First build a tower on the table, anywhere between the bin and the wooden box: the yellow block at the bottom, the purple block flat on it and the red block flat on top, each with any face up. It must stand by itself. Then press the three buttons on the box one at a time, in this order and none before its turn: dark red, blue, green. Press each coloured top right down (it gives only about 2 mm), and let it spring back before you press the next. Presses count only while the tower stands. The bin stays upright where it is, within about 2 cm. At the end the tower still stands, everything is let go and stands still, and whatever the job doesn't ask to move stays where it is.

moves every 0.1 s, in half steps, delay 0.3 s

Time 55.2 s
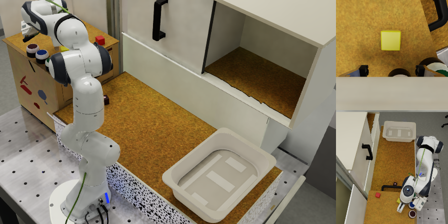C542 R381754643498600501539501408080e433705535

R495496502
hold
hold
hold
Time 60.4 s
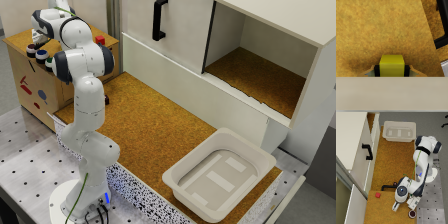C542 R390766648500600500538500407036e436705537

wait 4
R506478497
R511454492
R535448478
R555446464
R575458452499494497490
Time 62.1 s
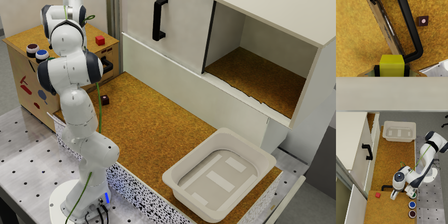C542 R409758637498600500542501409036e427703518

R573536448501480498490
R569542451501480498490
R566546453501480498490
R562552456501480498490
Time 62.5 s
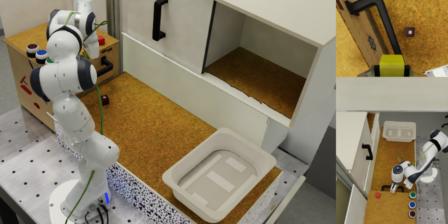C542 R423760629499600499548500412036e423703510

R559554457501480498490
R556558459503480499490
R553560460503480499490
R549564463501478498490
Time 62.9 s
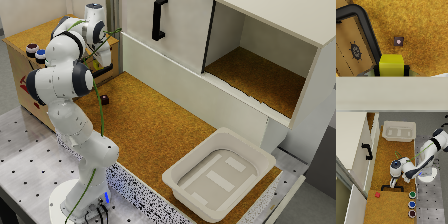C542 R436768623499600499555500417036e422704504

R546566464501478498490
R543568466501478498490
R542570468501478498490
R541572470501478498490
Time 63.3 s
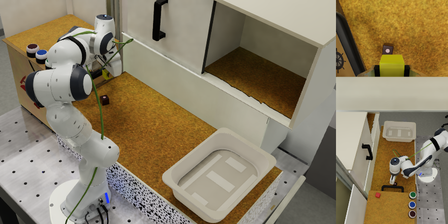C542 R445776618499600500561500421036e421704502

R540574471499478497490
R541576474499480497490
R539576478499480497490
R540580480499482497490
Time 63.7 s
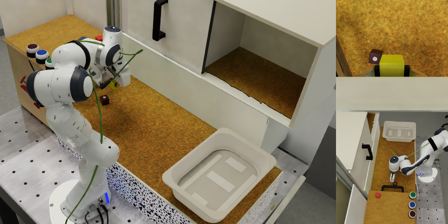C542 R454788613499600500567501426036e422704501

R542582484497482496490
R538584488496484498490
R535582494495486497490
R524566501494488499490
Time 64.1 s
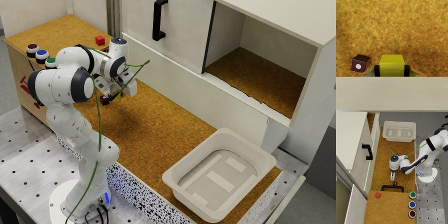C542 R460797609499600502571502429036e423704501

R515558506494490499490
R511550508495490497490
R509546509495490497490
R505536507493490496490
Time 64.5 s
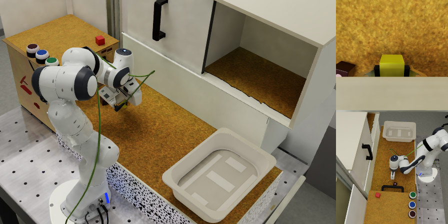C542 R465807606499600503572503431036e426703505

R502534508493490496490
R502532510495490497490
R499532511495490497490
R499530511495490497490
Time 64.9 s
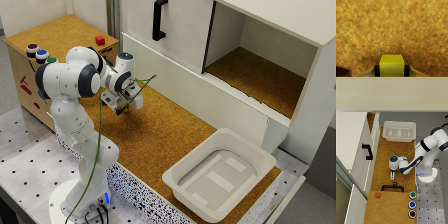C542 R467811606499600502572502431036e428702508

R497528510495490497490
R497526510495490497490
R497528510495490497490
R497528510495490497490
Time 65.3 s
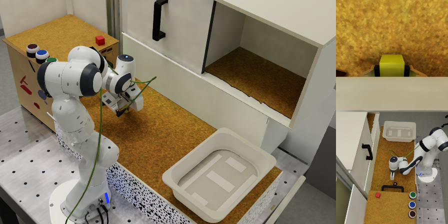C542 R467814606499600502572503430036e429702509

R497526510495490497490
R496522512495488497490
R496520512495488497490
R496520512495488497490
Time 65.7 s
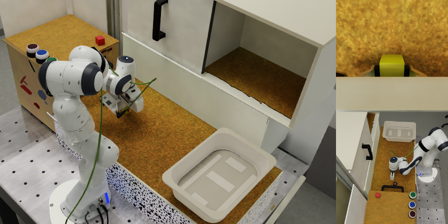C542 R467815606499600503572503430036e430702510

R494520511493490496490
R494520511493490496490
R494520511494492499490
R497518510495496502490
R497518510
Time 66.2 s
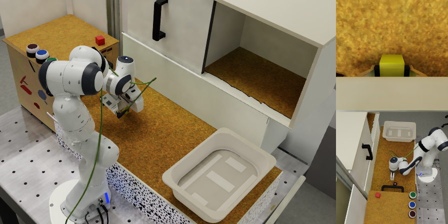C542 R467815606500600502573502432036e430702511

R497518510
R498508504496498503540
R500500500496498503540
R500496500496498503538
R502490501497498501518
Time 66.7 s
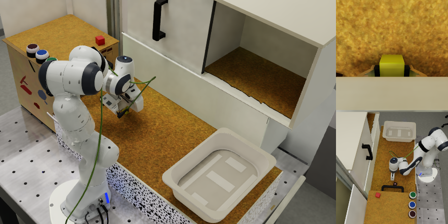C542 R467815606501600502574501433042e430702511

R500462500
R499438497
R498428492500482500500
R494424486504468500500
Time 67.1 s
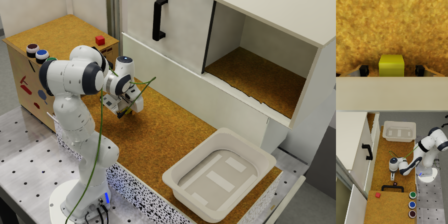C542 R467816606500600501574500433079e430702510

R491436482508456498500
R485450481510452498500
R479462480512448499500
R478470477512446499500
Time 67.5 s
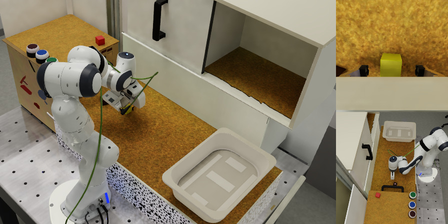C542 R468810606500600502580501440079e429702508

R478474477513446500500
R478474477515448501500
R477474479515448501500
R476474481517448502500
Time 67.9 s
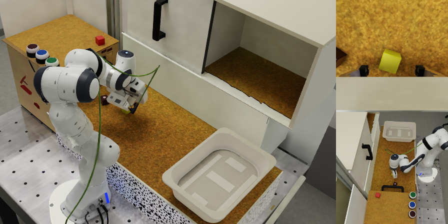C542 R468806605500600507594502466079e428703501

R475474482517446502500
R475476482517446502500
R475476482517446502500
R475476482519448503500
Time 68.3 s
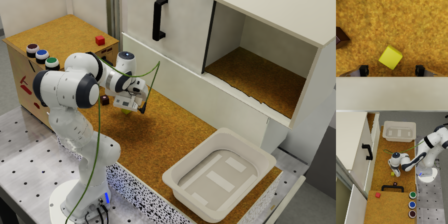C542 R468804603498599512600503493079e429704496

R475476482519448503500
R474476481519446503500
R471474478519446503500
R468470474518446505500
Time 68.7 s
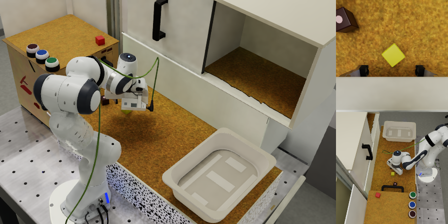C542 R467803602495599516598502517079e430705491

R471472478513462505500
R472476481509478505500
R473480486504490505500
R475484487504494505500
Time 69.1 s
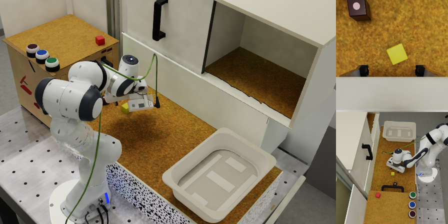C542 R467801600490597521589499545079e432706486

R476486490502496505500
R478486491502496505500
R482486491503496504500
R488488493
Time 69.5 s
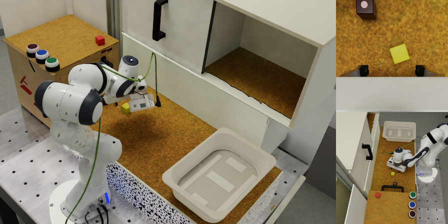C542 R466800599490597522588499547079e433707483

R494492494
R496498498
hold
R501504503
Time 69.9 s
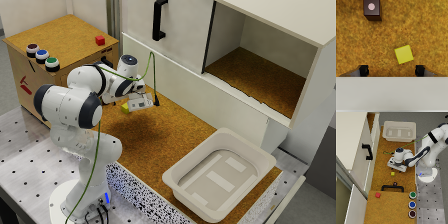C542 R463799598488597522587499549079e433708481

R503504504
R503502504
R503502504
R503502504
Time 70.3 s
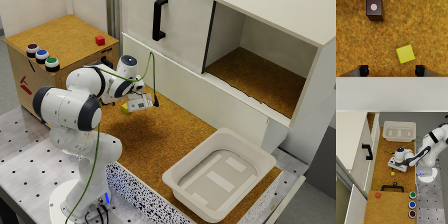C542 R463798597488597523587500549079e432709479

R503502504
R503502504
R503502504
R503502504
R503502504
R503502504
R503502504
R503502504
R503500504
R503500504
R502498505
R503498504
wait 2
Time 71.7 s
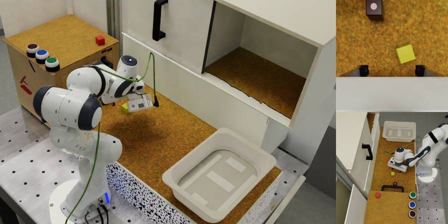C542 R463799598488597522587500549079e432709480

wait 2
R483504516
R465510531
R445516548
R430520560
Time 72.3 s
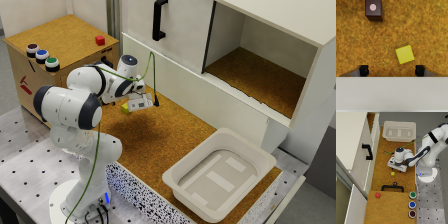C542 R463798598488597523587500549079e433708481

R425522564
R424522566
R426526567
R427528565
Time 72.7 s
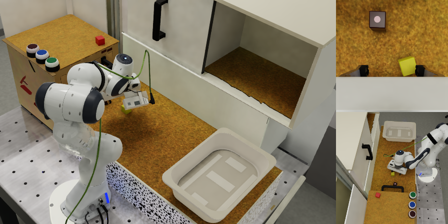C542 R455800605488596524586498551079e434706486

R435534558
R444536550498504504500
R456532540498504504500
R469532529499506502500
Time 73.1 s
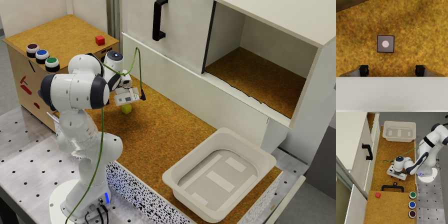C542 R446804613488597523586498551079e436703496

R476530519499506502500
R481526510499506502500
R483522507
R486514504
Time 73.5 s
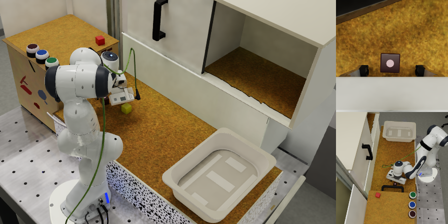C542 R440810619488597522586499551079e437702507

R487512502
R490512502
R491514500
R491516500
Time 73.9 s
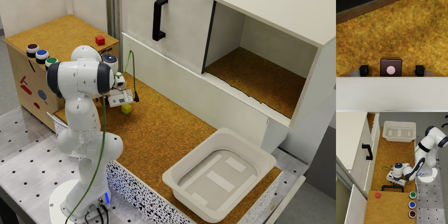C542 R439813620488597522586500551079e438701511

R492512498
R492508498
R493502496
R493498496
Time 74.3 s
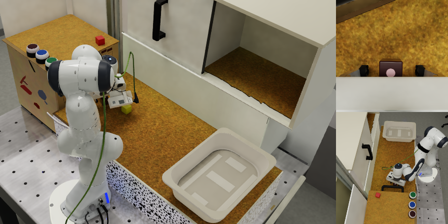C542 R439815621488597522587500550079e438701513

R493498496
R493496496
R493498496
R496498495
R498498495
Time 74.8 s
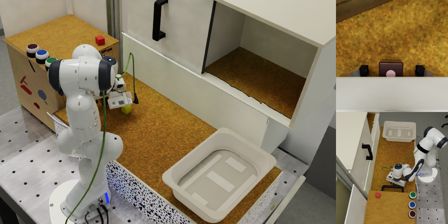C542 R439816621487597522587500550079e438701514

R498498495
R500498496
R500498496
R500498496
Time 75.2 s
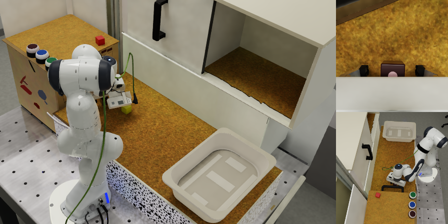C542 R438816621487597522587500550079e438701514

R500498496
R500498496
R500498496
R499496497
R499496497
R499496497
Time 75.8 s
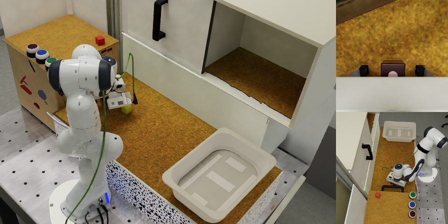C542 R438816621487597522587500549079e438701514

R499496497
hold
hold
hold
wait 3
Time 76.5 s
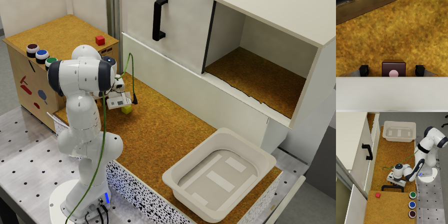C542 R438816620487597523587500549079e438701513

R500500500500500500460
R500500500500500500460
R502500501500500500460
R502500501500500500460
R500502500500500500466
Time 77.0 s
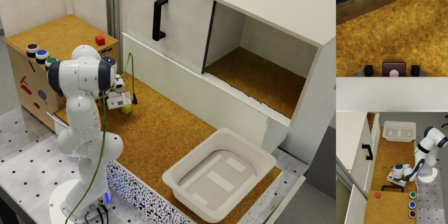C542 R438816620487597523587500549055e438701513

R500502500500500500466
R502502501500500500466
hold
hold
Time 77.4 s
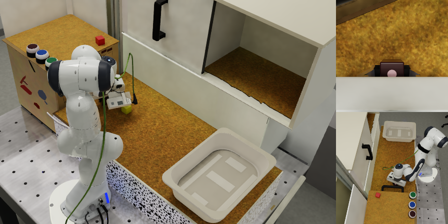C542 R438815620487597523587500549035e438701511

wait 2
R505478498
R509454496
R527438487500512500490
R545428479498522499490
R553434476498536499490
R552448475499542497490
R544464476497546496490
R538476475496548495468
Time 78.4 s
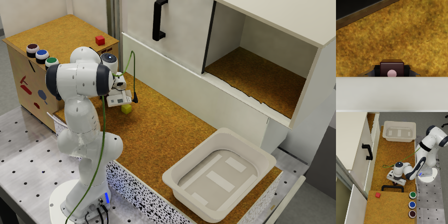C542 R442808619488596524592501540035e437702506

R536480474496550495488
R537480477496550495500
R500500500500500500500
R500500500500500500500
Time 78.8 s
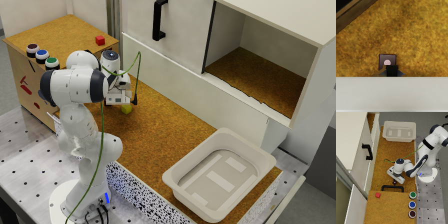C542 R446804617493596527598501519000e434703500

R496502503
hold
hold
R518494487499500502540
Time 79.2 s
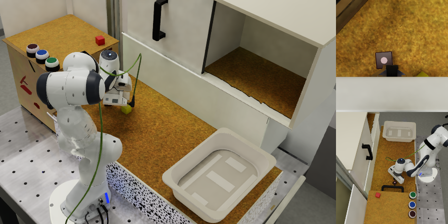C542 R447803616496596527600501509000e432703498

R535486469499500502540
R551476450499500502540
R561466435500498500540
R567460425501496498535
R567458420502496496519
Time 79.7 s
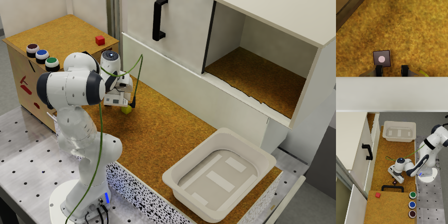C542 R450803615496596527600502508038e432704496

R564460423500496496505
R556464428500496496500
R548470439500494496500
R534480457498494495500
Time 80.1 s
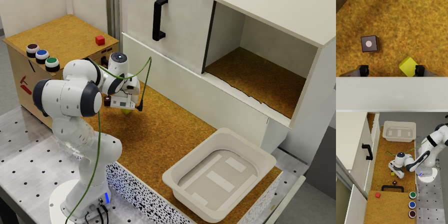C542 R458799606494596527600504507079e431706487

R530484464498494495500
R528486469498494495500
R529486470498494495500
R529484470498496495500
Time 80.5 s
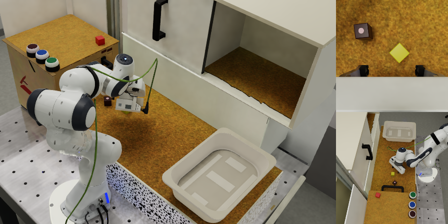C542 R464795599494596528600504507079e427710478

R527484471498496495500
R526484473498496495500
R524486472498494495500
R524486472498494495500
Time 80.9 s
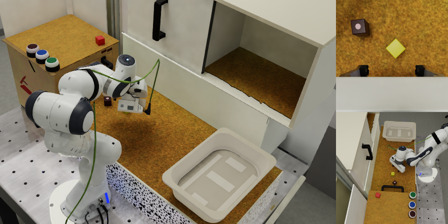C542 R467794597495596528600504507079e427711476

R519488476498494495500
R517490482498496495500
R513492484497496496500e481508492
R512492486497496496500
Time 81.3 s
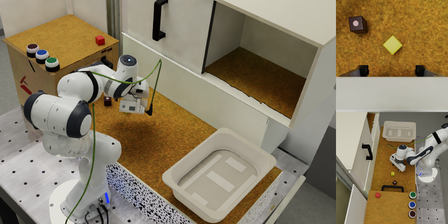C542 R469793594495596528600504507079e425712474

R512492486497496496500
R510492490498496495500
R507490490498496495500
R505492496
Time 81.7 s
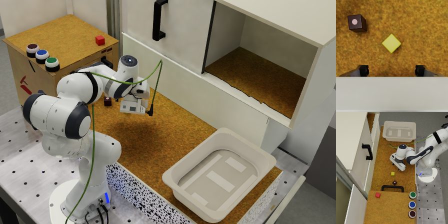C542 R469793594495596528600504507079e425713474

R502494496
hold
hold
hold
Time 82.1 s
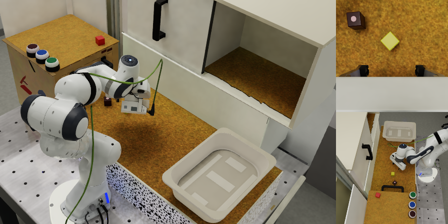C542 R470792592496596527600502509079e423714473

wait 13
R490506524
R478512542502498501500
R460522563504496502500
R444530576507496504500
R432538582509496505500
